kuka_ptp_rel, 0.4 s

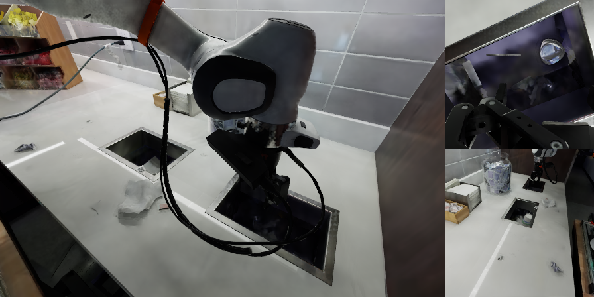R joints -37 39 -7 -87 5 125 -25, 519 -481 44, -1 1 -100, 37 93 0, 88. Camera 231 -575 399, 67 44 -60, 57 -82 3

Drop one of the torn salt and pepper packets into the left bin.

PTP_REL {A1 0.03, A2 -0.08, A3 0.01, A4 -0.09, A5 -0.01, A6 0.04, A7 0.03}
